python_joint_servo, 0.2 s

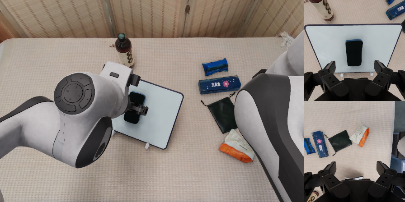R joints -1 -42 0 -153 -1 113 45, 331 -260 316, 2 -1 -100, -100 2 -2, 85. L joints -20 -24 -5 -164 -3 160 -47, 390 74 214, 32 -13 -94, -35 -94 1, 85. Camera 138 -20 852, 38 3 -92, 2 -100 -2
right.servo_j([-0.019, -0.728, 0.004, -2.676, -0.013, 1.968, 0.792])
right.gripper.move(0.085)
left.servo_j([-0.349, -0.413, -0.092, -2.859, -0.057, 2.798, -0.820])
left.gripper.move(0.085)

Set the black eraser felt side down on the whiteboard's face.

left.servo_j([-0.347, -0.403, -0.095, -2.854, -0.056, 2.801, -0.824])
